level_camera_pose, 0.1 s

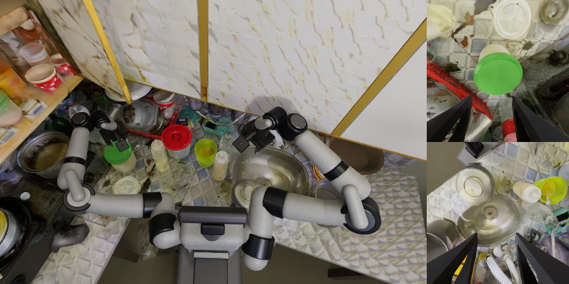R 159 708 430, -10 99 -6, -65 -2 76, 48. L -425 880 553, -13 99 0, -80 -11 -59, 50. Camera 1167, 2 84 54, 100 -2 0
R540677358490599494435498576048 L394720388487599500420489441050

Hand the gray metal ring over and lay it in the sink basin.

R540675354483598488439499580048 L390720385485599493429484432050
